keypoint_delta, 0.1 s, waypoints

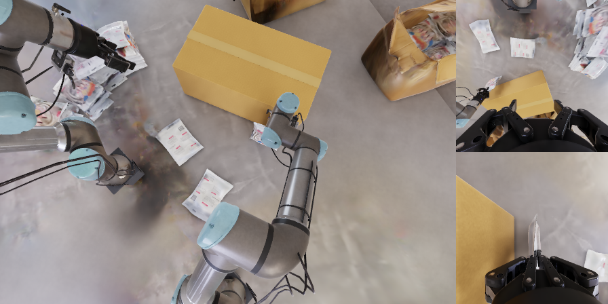R 205 961 293, -2 100 -5, -40 -5 -92, 5. L -320 552 410, 33 89 32, -70 1 71, 87. Camera 1165, 0 98 20, 100 0 0

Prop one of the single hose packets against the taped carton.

R496501489525496560494504486
